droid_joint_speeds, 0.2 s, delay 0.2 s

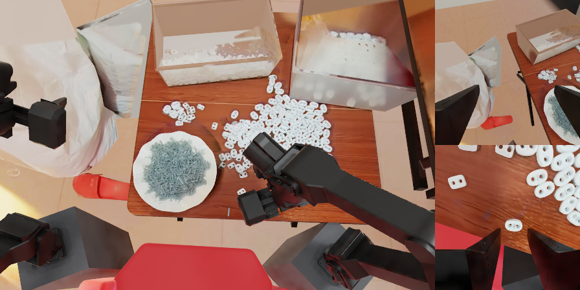R joints 1 73 36 -54 0 24, 117 -182 30, 0 0 -100, 39 -92 0, 30. L joints 51 45 64 -60 -1 1, 221 253 280, 73 -18 -65, -26 -96 -3, 86. Camera -34 -50 774, 35 1 -94, 5 -100 1

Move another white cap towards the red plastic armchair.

[-0.01, 0.01, -0.01, 0.02, 0.00, 0.00, 0.64, 0.00, 0.00, 0.00, 0.00, 0.00, 0.00, 0.00]
